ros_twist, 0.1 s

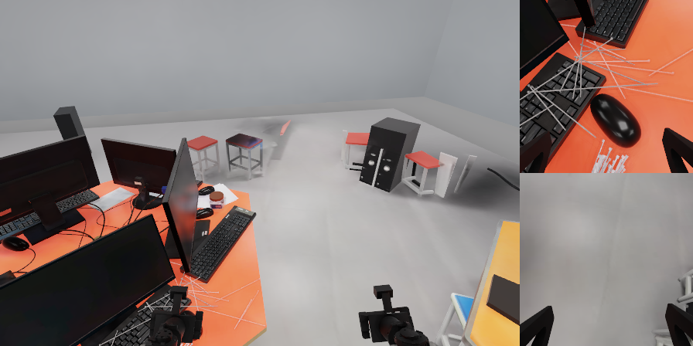R 594 -289 151, 78 -8 -63, 0 -99 13, 89. L 601 293 158, 78 8 -62, 0 -99 -14, 89. Base. Head 0 31. Camera 150 60 900, 87 -1 -50, -2 -100 -1

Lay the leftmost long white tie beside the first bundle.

right_twist: {linear: {x: 0.000, y: 0.000, z: 0.000}, angular: {x: 0.00, y: 0.00, z: 0.00}}
right_gripper: {position: 0.089}
left_twist: {linear: {x: 0.000, y: 0.000, z: 0.000}, angular: {x: 0.00, y: 0.00, z: 0.00}}
left_gripper: {position: 0.089}
cmd_vel: {linear: {x: 0.045, y: -0.018}, angular: {z: -0.07}}
head: {pan: 0.00, tilt: 0.00}
